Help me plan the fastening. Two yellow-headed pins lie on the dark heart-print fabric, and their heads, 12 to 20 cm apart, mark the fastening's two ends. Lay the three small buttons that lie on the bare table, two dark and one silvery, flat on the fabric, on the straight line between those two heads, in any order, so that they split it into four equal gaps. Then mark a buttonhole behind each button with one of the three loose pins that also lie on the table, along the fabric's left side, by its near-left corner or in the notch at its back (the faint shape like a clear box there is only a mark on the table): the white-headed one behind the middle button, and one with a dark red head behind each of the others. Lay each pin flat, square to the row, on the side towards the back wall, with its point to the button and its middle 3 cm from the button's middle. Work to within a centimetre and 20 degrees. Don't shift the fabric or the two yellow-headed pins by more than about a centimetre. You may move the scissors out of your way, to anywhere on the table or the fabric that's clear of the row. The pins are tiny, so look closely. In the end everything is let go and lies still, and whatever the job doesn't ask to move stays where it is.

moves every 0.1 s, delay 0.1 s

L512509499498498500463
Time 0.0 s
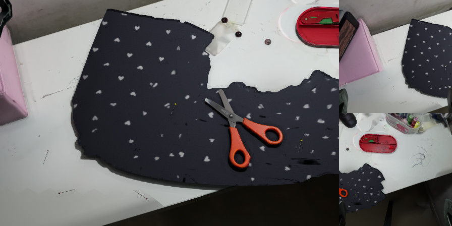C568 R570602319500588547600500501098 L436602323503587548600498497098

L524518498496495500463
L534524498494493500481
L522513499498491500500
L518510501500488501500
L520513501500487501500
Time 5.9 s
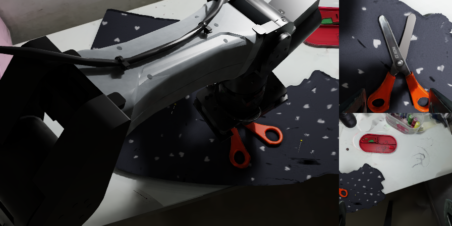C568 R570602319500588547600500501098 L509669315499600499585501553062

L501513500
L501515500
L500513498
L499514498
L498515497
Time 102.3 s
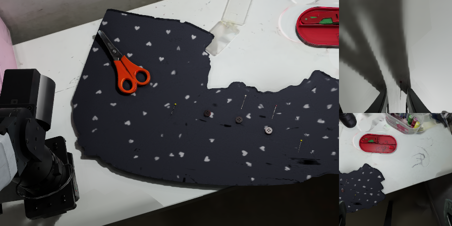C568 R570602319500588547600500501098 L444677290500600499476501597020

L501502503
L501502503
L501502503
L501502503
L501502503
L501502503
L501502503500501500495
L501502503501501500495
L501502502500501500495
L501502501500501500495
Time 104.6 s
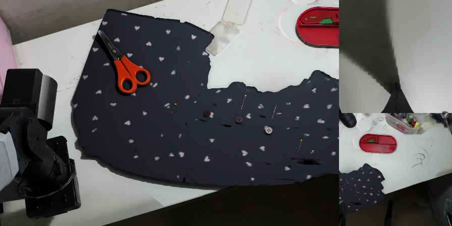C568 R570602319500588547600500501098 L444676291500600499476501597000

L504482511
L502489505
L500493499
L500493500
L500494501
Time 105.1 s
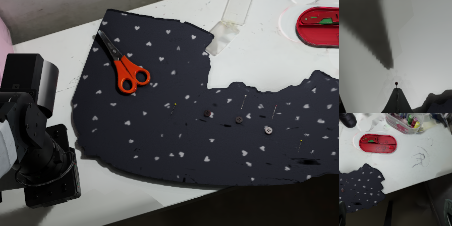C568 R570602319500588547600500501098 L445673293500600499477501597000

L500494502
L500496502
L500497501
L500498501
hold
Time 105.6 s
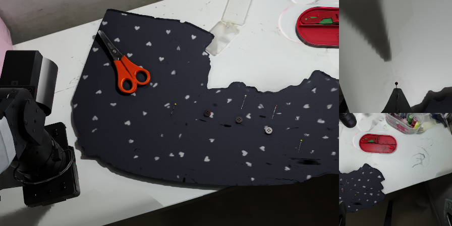C568 R570602319500588547600500501098 L445671293500600498476502597000

hold
hold
L501495502501508500500
L503492503500516500500
L508488506500522500500
L512487507500526500500
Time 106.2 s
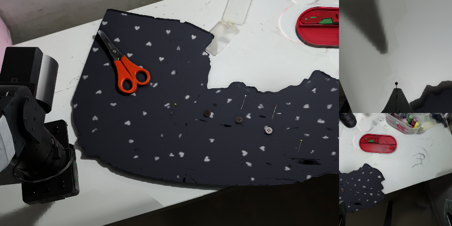C568 R570602319500588547600500501098 L446669294500600500483500599000

L517489508499528500500
L519492509498528501500
L521494510497528501500
L521495511497527501500
L520496511498527501500
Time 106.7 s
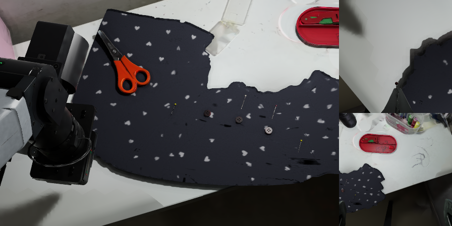C568 R570602319500588547600500501098 L454664300500600501516499599000

L520497512498527501500
L521498512498528501500
L521499513498528501500
L521500514499528501500
L521500513499528501500
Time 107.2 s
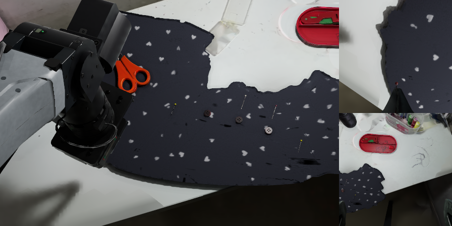C568 R570602319500588547600500501098 L463662305500600500547500588000

L521500514499528501500
L522501514499528501500
L522502515499528501500
L522502514499528501500
L522503515499529501500
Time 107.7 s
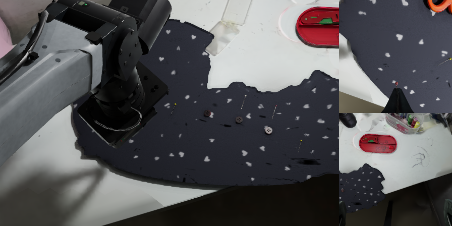C568 R570602319500588547600500501098 L473660311500600500573500568000

L522503515499529501500
L522504515499529501500
L522505514499529501500
L522506514499529501500
L522507514498529501500
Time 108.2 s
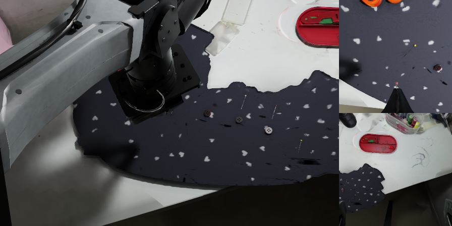C568 R570602319500588547600500501098 L483659317501600500591499540000

L522508515498529502500
L522508515499529501500
L522509514499530501500
L522510514499530501500
L522514515499530501500
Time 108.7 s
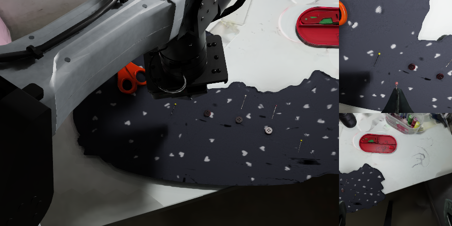C568 R570602319500588547600500501098 L493660323501600500600499508000

L522517514499530501500
L516520511499529502500
L512521508499529501500
L506522506499522501500
L504522506500515500500
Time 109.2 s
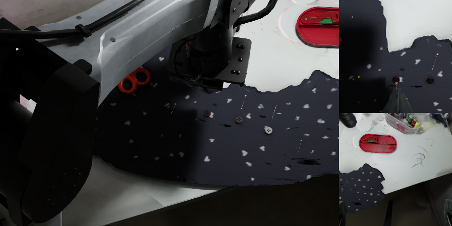C568 R570602319500588547600500501098 L499664326499600498597500476000

L503522505501509500500
L502522504501505500500
L500523502500504501500
L500524501499503501500
L500524501499503501500
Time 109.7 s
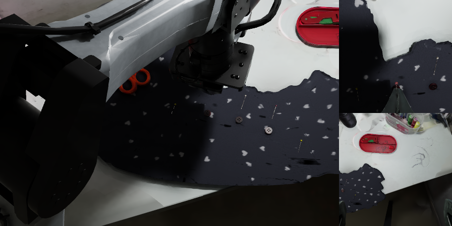C568 R570602319500588547600500501098 L500667327500600499595500469000

L499525500499503501500
L499523500499503501500
L499520500
L499517501
L499516500
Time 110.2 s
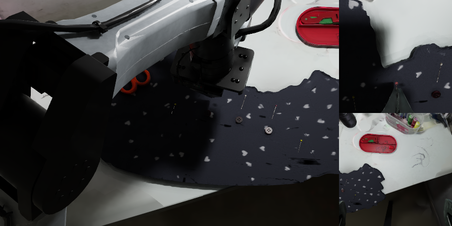C568 R570602319500588547600500501098 L500670328500600499595500468000

L498515499498502502500
L498515499498502502500
L498514499
L498508499
L499502501
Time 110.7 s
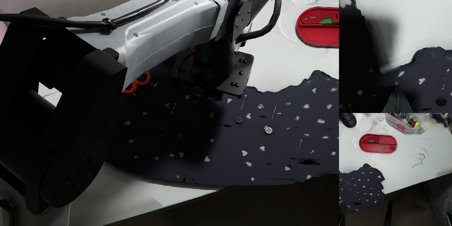C568 R570602319500588547600500501098 L500674327499600497594500467000

hold
hold
hold
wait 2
L500499501501500500530
L500499501501500500530
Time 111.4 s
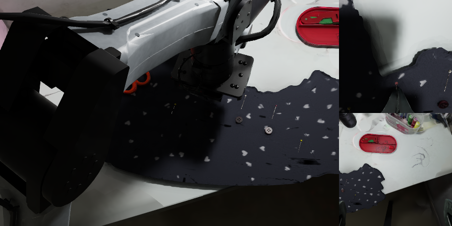C568 R570602319500588547600500501098 L500674327499600497594500466005

L500499501501500500519
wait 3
L500484500
L500469499
L498459501504498498500
L496452503508496496500
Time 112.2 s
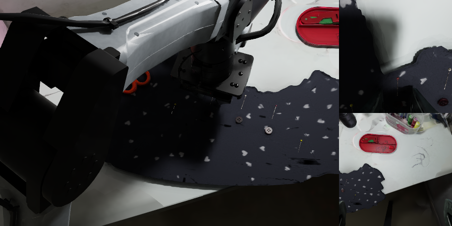C568 R570602319500588547600500501098 L500674327498600497594501466029

L486445501510494496500
L477443499511492496500
L464443496510491497500
L453445494509490498500
L448447492509491499500
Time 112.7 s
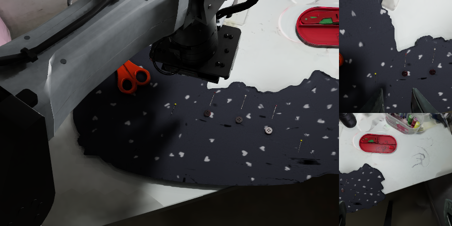C568 R570602319500588547600500501098 L494652328504599511596499471029

L448449491509492499500
L447452489509494499500
L447454489509494500500
L446456489509495500500
L447457488509496500500
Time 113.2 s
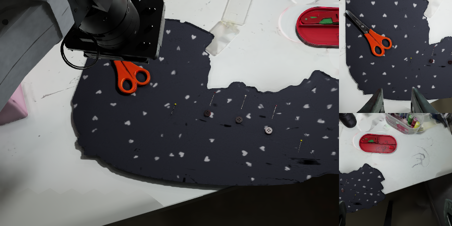C568 R570602319500588547600500501098 L473631327505596526599499484029

L447456489509496500500
L449452490510497499500
L452449492511498499500
L453450491512499498500
L454452490512500498500
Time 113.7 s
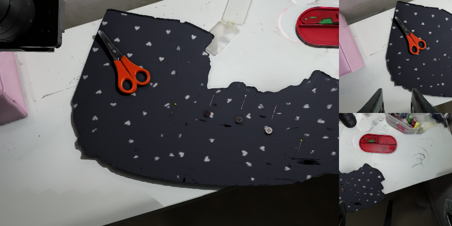C568 R570602319500588547600500501098 L452617325501593536600501495029

L455453490512500498500
L474466493509503498500
L494479496506506498500
L508491498503507498500
L509493500503506497500
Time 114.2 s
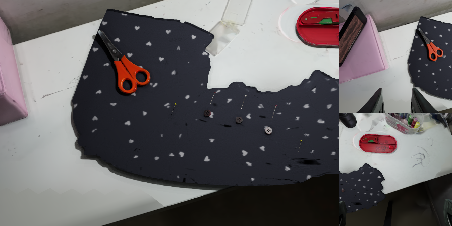C568 R570602319500588547600500501098 L433603322498589546600502501029

L507492501504504498500
L507492501504503498500
L505492501504502498500
L504492501503501499500
L502493501
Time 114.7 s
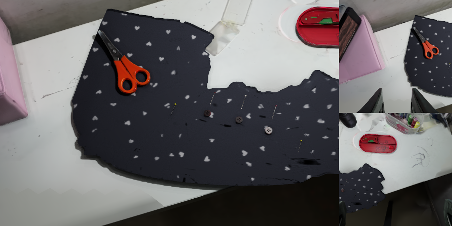C568 R570602319500588547600500501098 L435603322501588547600500498029

L501496501
hold
hold
hold
hold
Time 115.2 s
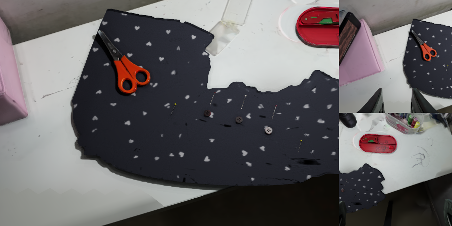C568 R570602319500588547600500501098 L436601322502587548600500497029

hold
hold
hold
hold
hold
